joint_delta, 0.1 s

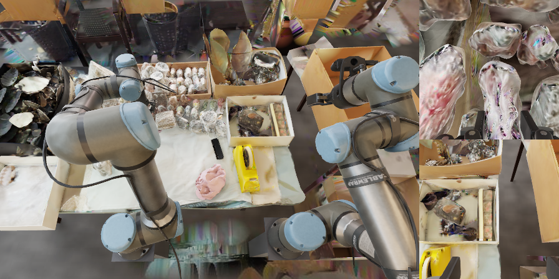R joints -72 -54 -112 -79 82 14, 371 -366 407, 46 -1 -89, 2 -100 2, 88. L joints -75 -109 -103 -70 91 -2, 533 316 75, -18 -5 -98, 29 -96 0, 41. Camera -108 22 1032, 48 -2 -88, -1 -100 1

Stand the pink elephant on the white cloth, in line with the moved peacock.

L499517506481499498459
